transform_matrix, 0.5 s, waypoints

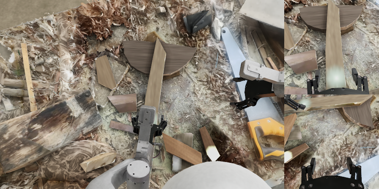R 316 -267 162, 27 55 -79, 90 -44 0, 70. L 325 -2 68, 70 -33 -63, -38 -92 7, 71. Camera 127 79 1162, 25 -7 -97, -27 -96 0
right matrix: 0.350 0.897 0.270 0.316 0.709 -0.442 0.550 -0.267 0.613 -0.001 -0.790 0.162; gripper: 0.070
left matrix: 0.607 -0.380 0.698 0.325 -0.194 -0.923 -0.334 -0.002 0.770 0.067 -0.634 0.068; gripper: 0.071

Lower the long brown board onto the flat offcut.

right matrix: 0.352 0.896 0.270 0.316 0.708 -0.443 0.550 -0.267 0.612 -0.003 -0.791 0.161; gripper: 0.071
left matrix: 0.607 -0.380 0.698 0.341 -0.200 -0.923 -0.329 -0.009 0.769 0.060 -0.637 0.036
